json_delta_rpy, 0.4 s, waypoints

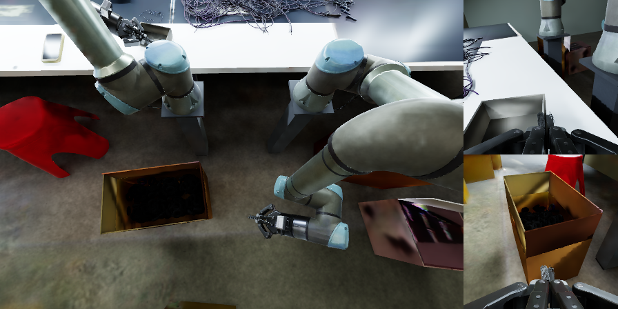R -462 -8 502, 19 76 -62, 97 -24 0, 0. L 262 402 666, -22 -88 -42, -95 28 -10, 4. Camera -445 103 1296, 30 -4 -95, -4 -100 3

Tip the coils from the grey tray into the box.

{"right": {"position": {"x": 0.0, "y": -0.1, "z": -0.1}, "rotation": {"roll": 0.1, "pitch": 0.0, "yaw": -0.1}}, "left": {"position": {"x": 0.0, "y": -0.2, "z": -1.3}, "grip": 0.27}}
